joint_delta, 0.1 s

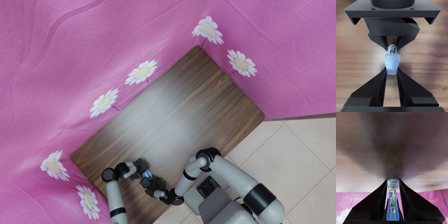R joints -58 -10 -113 -90 -59 33 -72, 295 176 13, 53 1 -85, -3 100 0, 29. L joints -56 31 -69 -59 -20 -72 -77, 357 176 52, -44 -1 -90, -2 100 0, 23. Camera 447 -86 1205, 5 -5 -100, -67 -75 0

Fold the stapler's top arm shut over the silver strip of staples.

R499501500499501499499495 L497509479488517505500498
